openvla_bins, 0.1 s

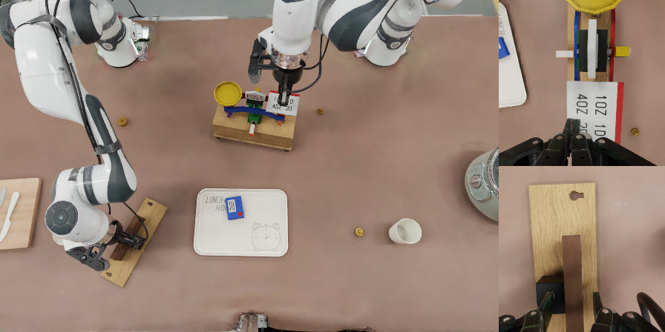R -390 224 986, 2 33 94, -91 -39 15, 43. L 100 -186 895, 2 43 90, 16 -89 42, 0. Camera 1050, -2 -33 -94

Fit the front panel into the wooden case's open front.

128 129 128 128 128 128 11 128 128 128 128 128 128 0
